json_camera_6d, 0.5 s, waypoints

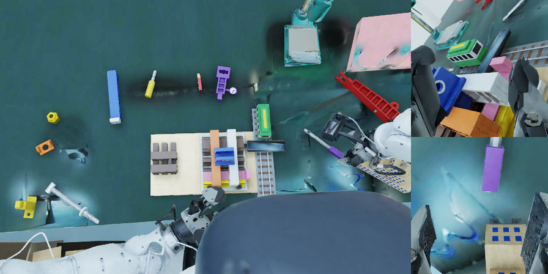R 395 42 999, -20 18 96, 55 -79 27, 66. L 50 161 904, 82 -56 9, 46 75 48, 48. Camera 1050, 0 -26 -97
{"right": {"position": [0.395, 0.042, 0.999], "rotation": [-0.807, -0.587, -0.059, 0.554, -0.788, 0.269], "gripper": 0.066}, "left": {"position": [0.050, 0.161, 0.904], "rotation": [0.337, 0.359, -0.870, 0.456, 0.746, 0.485], "gripper": 0.048}}

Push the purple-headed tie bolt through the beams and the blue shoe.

{"right": {"position": [0.406, 0.044, 1.000], "rotation": [-0.747, -0.662, -0.064, 0.641, -0.742, 0.198], "gripper": 0.066}, "left": {"position": [0.049, 0.162, 0.904], "rotation": [0.338, 0.358, -0.870, 0.455, 0.747, 0.485], "gripper": 0.049}}
